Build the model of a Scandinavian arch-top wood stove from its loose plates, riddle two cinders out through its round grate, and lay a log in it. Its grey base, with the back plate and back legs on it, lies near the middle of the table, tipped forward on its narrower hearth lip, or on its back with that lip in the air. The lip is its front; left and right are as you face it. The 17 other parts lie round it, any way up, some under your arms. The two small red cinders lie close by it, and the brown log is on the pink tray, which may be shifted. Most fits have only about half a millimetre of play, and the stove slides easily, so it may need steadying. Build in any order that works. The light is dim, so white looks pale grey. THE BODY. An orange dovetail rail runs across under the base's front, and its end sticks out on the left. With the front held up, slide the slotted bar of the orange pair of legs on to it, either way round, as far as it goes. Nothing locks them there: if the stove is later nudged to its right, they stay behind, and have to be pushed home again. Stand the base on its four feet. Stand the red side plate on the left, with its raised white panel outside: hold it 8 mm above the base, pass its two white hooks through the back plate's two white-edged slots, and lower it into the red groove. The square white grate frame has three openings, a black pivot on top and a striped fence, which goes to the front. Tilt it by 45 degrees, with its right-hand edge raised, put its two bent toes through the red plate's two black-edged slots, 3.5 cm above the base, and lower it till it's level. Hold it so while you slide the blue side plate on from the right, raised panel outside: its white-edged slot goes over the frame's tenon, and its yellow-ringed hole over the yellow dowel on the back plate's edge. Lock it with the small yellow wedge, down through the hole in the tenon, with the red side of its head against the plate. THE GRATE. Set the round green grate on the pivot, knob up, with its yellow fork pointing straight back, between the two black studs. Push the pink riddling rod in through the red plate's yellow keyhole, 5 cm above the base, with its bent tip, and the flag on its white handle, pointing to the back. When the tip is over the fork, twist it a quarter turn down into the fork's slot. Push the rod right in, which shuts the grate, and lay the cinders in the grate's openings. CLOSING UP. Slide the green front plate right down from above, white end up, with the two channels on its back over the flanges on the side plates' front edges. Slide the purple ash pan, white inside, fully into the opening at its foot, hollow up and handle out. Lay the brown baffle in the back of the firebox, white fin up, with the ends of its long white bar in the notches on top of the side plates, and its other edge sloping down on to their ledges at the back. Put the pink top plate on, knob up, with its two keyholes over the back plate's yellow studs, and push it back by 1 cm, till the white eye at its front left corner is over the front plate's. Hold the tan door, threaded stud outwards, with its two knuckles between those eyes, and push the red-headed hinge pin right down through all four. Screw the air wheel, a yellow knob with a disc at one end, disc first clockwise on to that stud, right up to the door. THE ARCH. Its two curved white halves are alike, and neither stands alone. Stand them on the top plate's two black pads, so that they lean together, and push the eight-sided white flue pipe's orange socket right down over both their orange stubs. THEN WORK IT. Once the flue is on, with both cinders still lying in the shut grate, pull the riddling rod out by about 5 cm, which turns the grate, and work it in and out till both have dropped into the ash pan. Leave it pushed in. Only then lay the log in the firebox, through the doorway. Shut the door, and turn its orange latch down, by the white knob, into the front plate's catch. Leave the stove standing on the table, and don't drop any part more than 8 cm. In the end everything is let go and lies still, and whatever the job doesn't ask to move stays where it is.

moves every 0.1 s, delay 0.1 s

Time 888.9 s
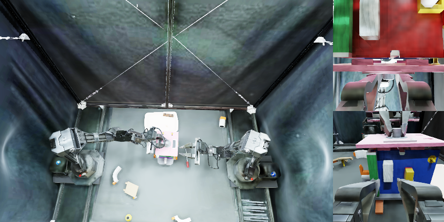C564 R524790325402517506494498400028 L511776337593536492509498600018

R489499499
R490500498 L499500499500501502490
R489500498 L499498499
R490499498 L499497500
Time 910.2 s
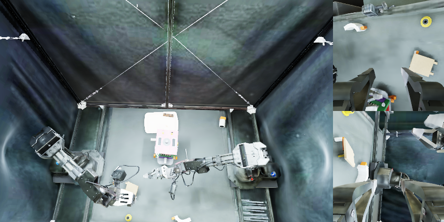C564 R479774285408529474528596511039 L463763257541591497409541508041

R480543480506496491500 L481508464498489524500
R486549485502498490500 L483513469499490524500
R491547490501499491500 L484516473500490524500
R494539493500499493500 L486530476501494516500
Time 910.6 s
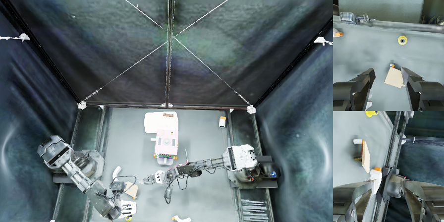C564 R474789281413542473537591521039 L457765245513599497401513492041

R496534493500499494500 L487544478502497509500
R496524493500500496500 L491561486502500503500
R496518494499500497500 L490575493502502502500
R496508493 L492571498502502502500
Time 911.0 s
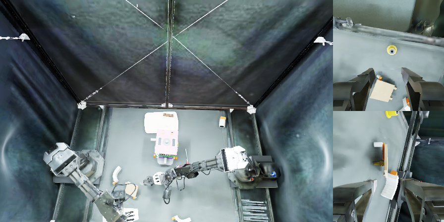C564 R474802281417549474544587521039 L455780239503600497401503487041

R496501493 L493563501503501502500
R496498493 L492550502503502501500
R495497493 L492543502
R495497494 L492533502
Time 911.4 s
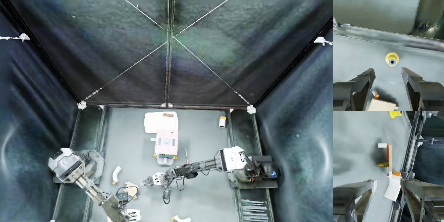C564 R475804281417550474545587521039 L456799238503600496401503487041

R496496494 L492527503
R496495493 L491517502502502501500
R496496493 L492510502502502501500
R496496493 L491507503503502502500
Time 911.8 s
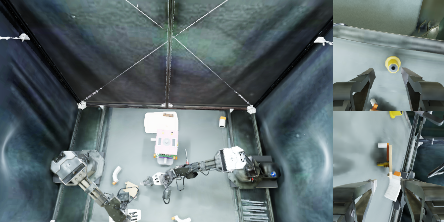C564 R474804281417550474546587521039 L456806238504600496401503487041

R496496494 L491506503503502502500
R497498494 L492505503503502501500
R498498496 L492505503502502501500
R498499499 L491505503502502501500
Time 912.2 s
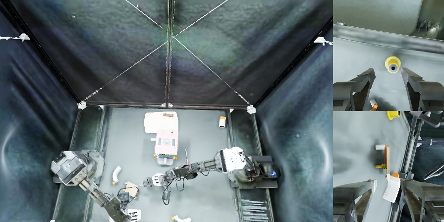C564 R474803280417549473545587521039 L456806238503600496401503487041

L492504502502502501500
L492504503503502501500
L492504503503502501500
L491504503503502502500
L492504503502502502500
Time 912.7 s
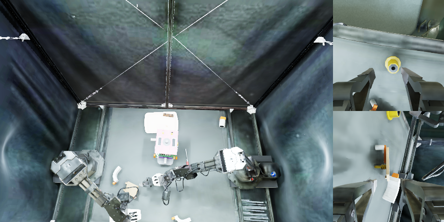C564 R473803279417549473545587520039 L456807238503600497401503487041

L492504502
L493504502502502501500
L493504502502502501500
L493504503503502501500
R495504499 L493506503503502501500
R491508497501500500500 L493509502502502501500
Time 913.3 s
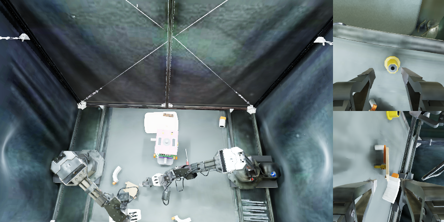C564 R473803279417549473545587520039 L455807238503600497401502487041

R488511496 L493510502502502501500
R487510495 L492511502502502501500
R491507496 L492509503503502501500
R493505497 L491510504503502501500
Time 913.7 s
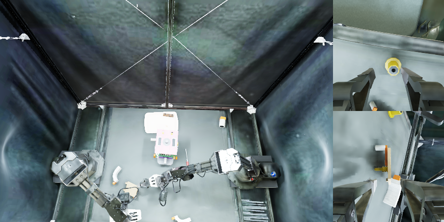C564 R469807278417549473545587520039 L456809238504600496401503487041

R493504497 L491510503503502501500
R495503498 L491509502502502501500
R495502497 L491507503503502502500
R494503497 L491506503503502502500
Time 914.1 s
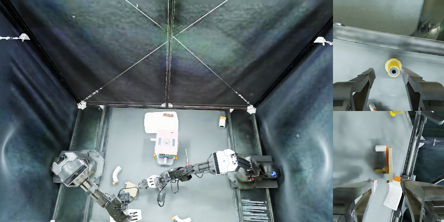C564 R467808278417549474545587521039 L456810238504600496401503486041

R494503497 L491505503503502502500
R494502496 L491504502502502501500
R494503497 L492504502
R494503498 L492504502502502501500
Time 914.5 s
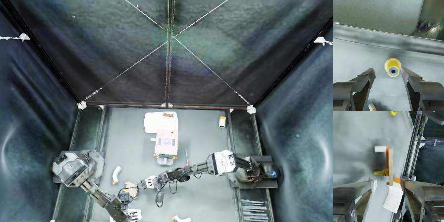C564 R465809277417549474545587521039 L456810238503600496401503486041

R496501498 L491504503502502501500
R498500498 L492504503503502501500
R499498498 L491504503503502501500
R500498499 L491504503502502501500
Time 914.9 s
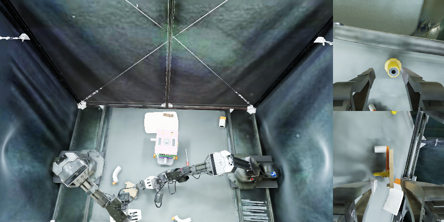C564 R464810277417549474545587521039 L456810238503600496401503486041

L492503503502502501500
R500498499 L491503502502502501500
R500498499 L491503502502502501500
L491503503503502501500
L492503502503502501500
L491503502502502501500
L492503502502502501500
R500498499 L492503501502502501500
L492503502502502501500
L491503502502502501500
L491503502502502501500
L492503502502502501500
L492503502502503501500
L492503502502502501500
L492503502502502501500
L492503502502502501500
L492503502502502501500
L492503502502502501500
L492503503502502501500
L492503502502503501500
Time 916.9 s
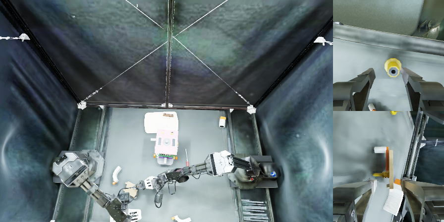C564 R464810277417549474545587521039 L455811238503600497401503486041

L493503502502502501500
L494502502
L494502502
L494502501
L494502501
L494502501
L494502501
L495502502
L495502502
L494502501
L495502502
L495502502
L494502501
L494502501
L495502502
L494502501
L494502501
L495502502
L494502501
L495502502
L494502501
L495506501
L495510501
L494509502
L494510502
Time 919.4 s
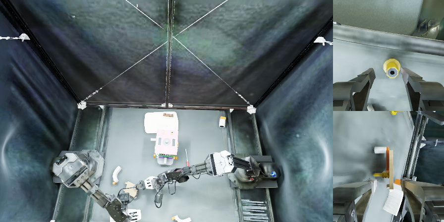C564 R464810276417549474545587521039 L455812238503600497401503486041

L494510502
L494511502
L494511502
L494512502
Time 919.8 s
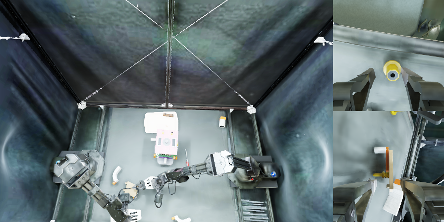C564 R464810276417549474545587521039 L455814238503600497401503486041

L493511503
L493508503
L494505502
L494504502
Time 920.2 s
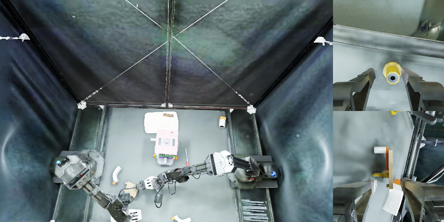C564 R464810276417549474545587521039 L455816238503600497401503486041

L494504502
L494504502
L494504502
L495503502
L496503502
L495503502
L496503502
L495502501
L495502501
L496502501
L496502501
L496502502
L496502501
L496502502
L496502501
L496502502
L496502502
L496502502
L496502502
L496502502
L496502502
L496502502
L497501501
L497501501
L497501501
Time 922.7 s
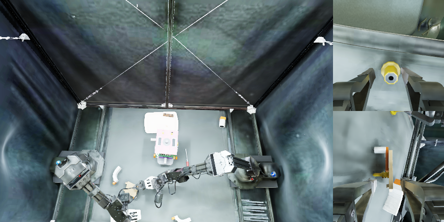C564 R464810276417549474545587521039 L454817238503600498401502487041

L497501501
L497501501
L498501501
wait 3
R500501500499500500461 L500500500500500500460
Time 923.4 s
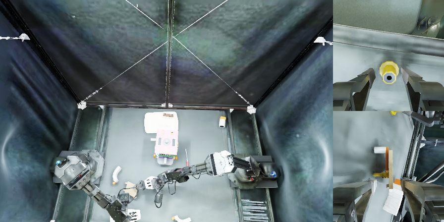C564 R464810276417549474545587521039 L454817238502600498401502488041

R500500500500500500461 L500500500500500500460
R500500500500500500475 L500500500500500500473
R500502500500500499495 L500500500500500500479
R500503500500500499495 L500500500500500500479
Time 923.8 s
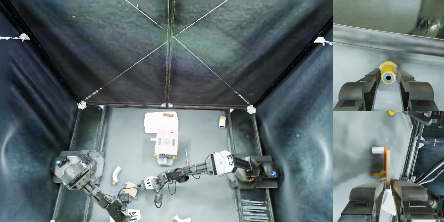C564 R463809276417548473544587521005 L454817238502600498401502488022

R501503501500500499495 L500500500500500500479
R500503502
R500503502
R500503501
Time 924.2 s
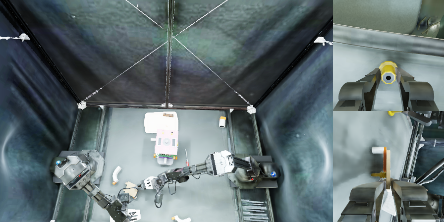C564 R464809276417549473544587521005 L454817238502600498401502488022

R500503501
R500502502
R500502502
R500502502
R500502501
R500502501
R500502501
R500503501
R500502501
R500503501
hold
R500503501
hold
R500495501
R500488501
R503480503497503501496
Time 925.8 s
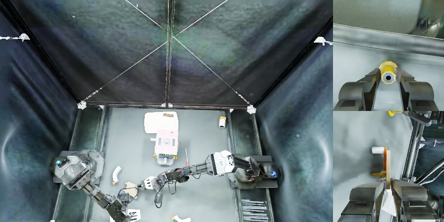C564 R464809276418550473546587520005 L454817238502600498401502488022

R505475504495505503496
R510473506489511506496
R514474508484515507496
R516475507480517508496
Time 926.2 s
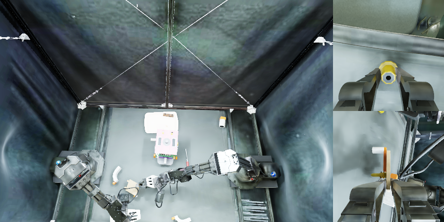C564 R466803278414545477545589509005 L454817238502600498401502488022

R517476508479518508496
R518477510480518508496
R518477510481518508496
R518478511481518508496
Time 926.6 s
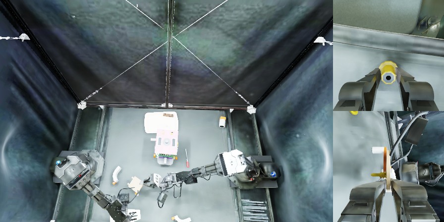C564 R472796281406533489534590474005 L454817238502600498401502488022

R519479510481518508496
R519478510480518508496 L500493500
R519480510480518507496 L500486501
R519479511481518508496 L504476505503501497490
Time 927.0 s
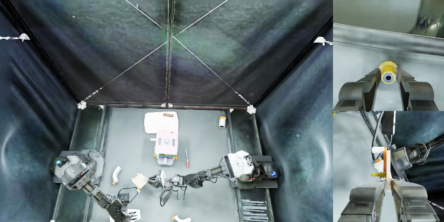C564 R477790283403525502521584451005 L453817239501600499401501488022

R519480511481518508496 L510470510505502494490
R520480511481518507496 L519465520510504488490
R520482511481518507496 L525464529515505484490
R520482511481518507496 L528463534517506481490
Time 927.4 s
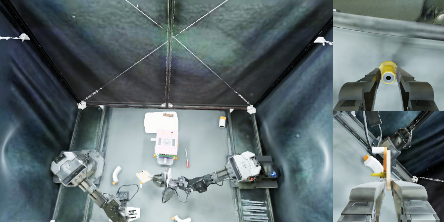C564 R483783287404519518501571429005 L456809245509599509401510492021

R520483510481518507496 L529462536518506480490
R520482511481518507496 L529463537519506480490
R521483511481518507496 L527465539520506481490
R520483511481518507496 L526466540520506482490
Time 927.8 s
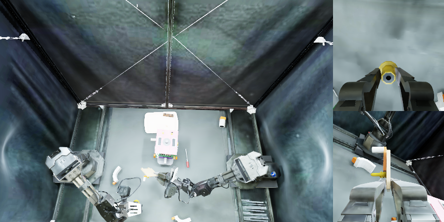C564 R489776291409518538475548416005 L467796260535588531407535505021

R520484510482517506496 L526466539520507482490
R519482510482517507496 L526465540520507482490
R518481510481518507496 L526465541521506481490
R518480509481518507496 L526465541521506481490
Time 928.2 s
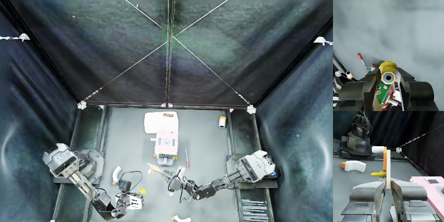C564 R496771296418523552453525415005 L477785273555569546417551523021

R518480508481517507496 L526465542521506482490
R517481508482517507496 L527464544521505482490
R517481508482517507496 L527464544520505482490
R515483506484515506496 L523469538518504484490
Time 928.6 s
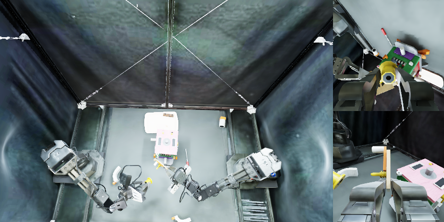C564 R503765300429531563434501425005 L486774287572543555432560542022

R512484506487513506496 L519474532516504486490
R509488504490510504496 L515479525513503489490
R507489503492508503496 L513482522511502491490
R504491502495505503496 L510486518509501494490
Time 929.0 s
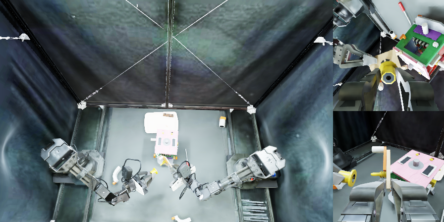C564 R508761303437538568424487436005 L493766296579523557443562554022

R502492502496504502496 L507489516507501495490
R500493501499502502496 L504493511505501497490
R498495501 L502496508503500499490
R498496500 L501498505
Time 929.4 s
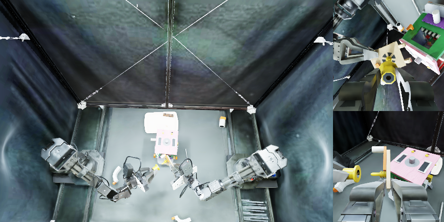C564 R509760303439540568422482440005 L494764299581517557446562558022

R497495500 L500498504
R497496500 L500498504
R497496500 L500498504
R497496500 L501499504
R497496500 L501499504
R497496500 L501499504
R497495500 L500498504
R497496500 L500499504
R497496500 L500499503
R497496500 L500500503
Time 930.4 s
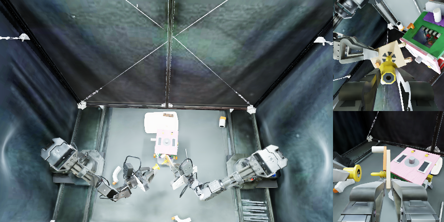C564 R509759303439539568422482440005 L494763300580516557446562558022

R497496500 L500499503
R497496500 L500500503
R497496500 L500500503
R497497500 L500500502
R497498499 L500499502
R498497500 L500500503
R497497499 L500499502
R498497500 L500500502
R497497500 L500500502
R498498500 L500500502
R497498499
R497498499 L500500502
R498497500 L500499502
R498498500
R498498500
R497498499
R497497500
R498497500
R498498500
R497498499
R497498499
R497497500
R498498500
R498498500
R498498500
R497498500
R498498500
R497498499
R496498499
R495497499503499499496
R495497499503499499496
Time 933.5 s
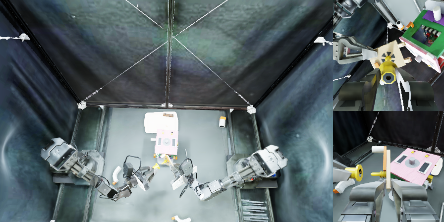C564 R509759303438539568422482440005 L494763300580516557446561558022

R496499500503499499496
R498501500502500499496
R500502500501500499496
hold
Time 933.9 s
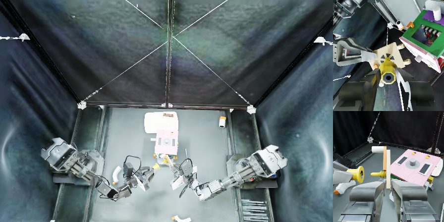C564 R508758303439539569422482440005 L494763300580516557446561558022

R499502500
R499502501
R499501501
R499502500
R499502501
R499502500
R499502500
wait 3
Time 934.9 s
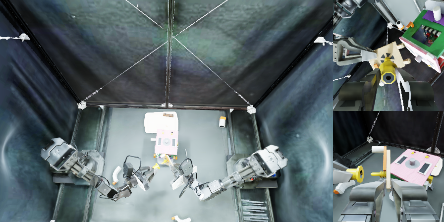C564 R508758303439539569422482440005 L494763300580516557446561558022

hold
hold
R500502500
R500502500
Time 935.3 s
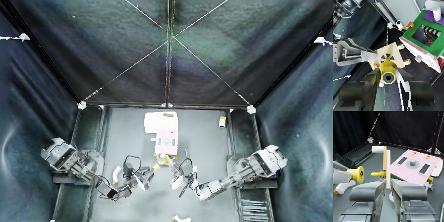C564 R508758303438539569422482440005 L494763300580516557446561558022

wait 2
L504501501
L508502501499500499490
L509502502
L510502501
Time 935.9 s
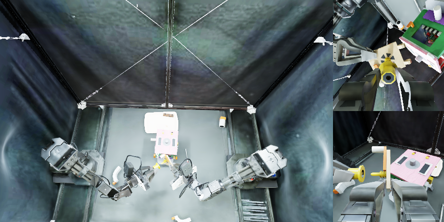C564 R508758303438539569422483440005 L495764301580516558446561558022

L510501501
L509502501500501499490
L507501500
L505500499
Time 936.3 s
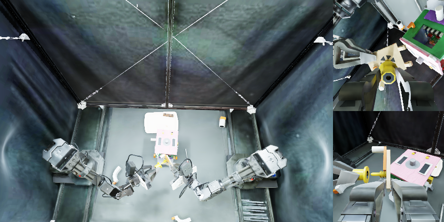C564 R508759303438539569422483440005 L497764302581516557447561559022

L502501500
L501501501
L500502501
L500502501
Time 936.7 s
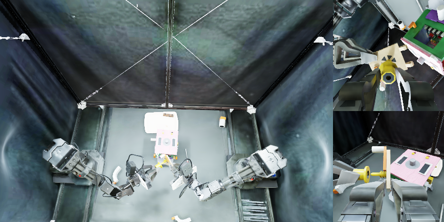C564 R508759303439539569422483440005 L497764302581515557447561559022

hold
hold
hold
L505501501
L509501501
